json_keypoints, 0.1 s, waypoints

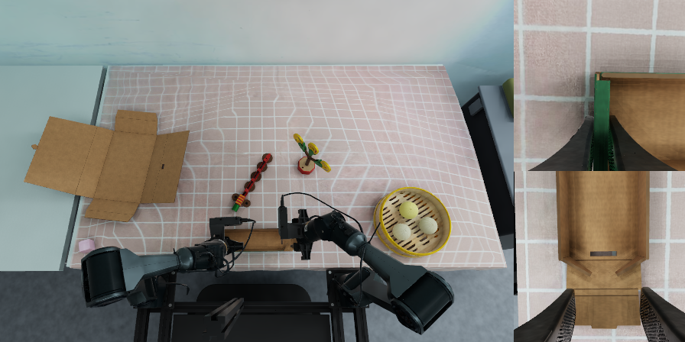R 142 -133 54, 0 29 -96, 100 2 1, 45. L 129 93 20, 26 -1 -97, 1 -100 2, 9. Camera 6 -21 1016, 35 0 -94, 0 -100 0
{"right": {"points": [141.4, -167.9, 168.5, 109.2, -133.6, 53.4, 174.3, -132.6, 53.9]}, "left": {"points": [97.7, 94.8, 135.4, 129.1, 79.1, 19.8, 128.7, 107.7, 19.3]}}

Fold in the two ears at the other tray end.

{"right": {"points": [139.9, -168.7, 168.8, 106.7, -134.8, 53.6, 173.2, -133.5, 54.1]}, "left": {"points": [97.8, 94.4, 135.6, 129.2, 83.0, 19.9, 128.9, 103.0, 19.6]}}
